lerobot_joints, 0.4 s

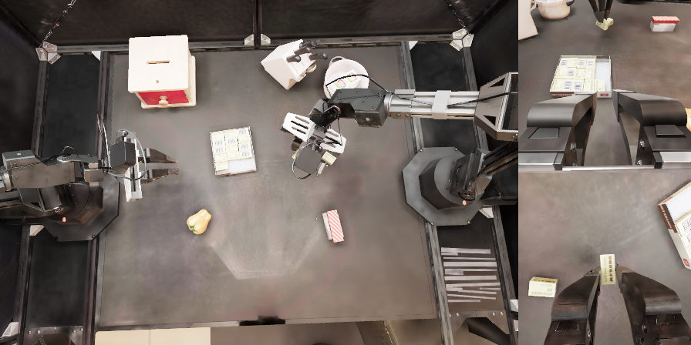R joints -22 7 28 21 46 -103, 92 -98 62, -19 27 -94, 40 90 17, 14. L joints 22 -43 81 53 -16 -42, 55 206 123, 10 -90 -43, -99 -11 1, 13. Camera -146 15 917, 22 -1 -98, -4 -100 0
{"right_j1.pos": -21.6, "right_j2.pos": 6.6, "right_j3.pos": 28.1, "right_j4.pos": 20.8, "right_j5.pos": 45.9, "right_j6.pos": -103.1, "right_grip.pos": 23, "left_j1.pos": 22.5, "left_j2.pos": -43.4, "left_j3.pos": 80.7, "left_j4.pos": 52.6, "left_j5.pos": -16.4, "left_j6.pos": -42.0, "left_grip.pos": 22}

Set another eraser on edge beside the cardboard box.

{"right_j1.pos": -27.3, "right_j2.pos": 19.5, "right_j3.pos": 13.1, "right_j4.pos": 31.9, "right_j5.pos": 58.1, "right_j6.pos": -109.2, "right_grip.pos": 0, "left_j1.pos": 22.5, "left_j2.pos": -43.4, "left_j3.pos": 80.7, "left_j4.pos": 52.6, "left_j5.pos": -16.4, "left_j6.pos": -42.0, "left_grip.pos": 24}
